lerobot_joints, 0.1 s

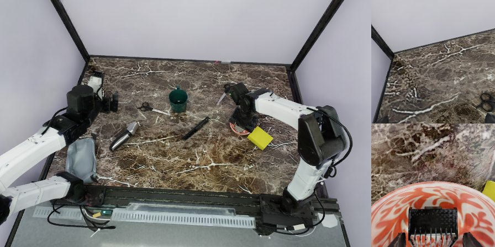R joints 33 109 74 -50 8 57, 326 -246 47, 13 -9 -99, -49 -87 1, 57. L joints -23 62 39 -4 -22 3, 351 321 219, 91 2 -42, -7 -98 -21, 91. Camera -121 -11 866, 48 1 -88, 5 -100 1
{"right_j1.pos": 32.5, "right_j2.pos": 109.2, "right_j3.pos": 74.1, "right_j4.pos": -50.3, "right_j5.pos": 8.5, "right_j6.pos": 57.3, "right_grip.pos": 63, "left_j1.pos": -22.6, "left_j2.pos": 62.5, "left_j3.pos": 39.5, "left_j4.pos": -3.6, "left_j5.pos": -22.2, "left_j6.pos": 2.8, "left_grip.pos": 100}

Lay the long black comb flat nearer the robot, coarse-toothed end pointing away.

{"right_j1.pos": 34.7, "right_j2.pos": 106.7, "right_j3.pos": 85.6, "right_j4.pos": -65.1, "right_j5.pos": 8.0, "right_j6.pos": 60.8, "right_grip.pos": 61, "left_j1.pos": -22.6, "left_j2.pos": 62.5, "left_j3.pos": 39.5, "left_j4.pos": -3.6, "left_j5.pos": -22.2, "left_j6.pos": 2.8, "left_grip.pos": 100}
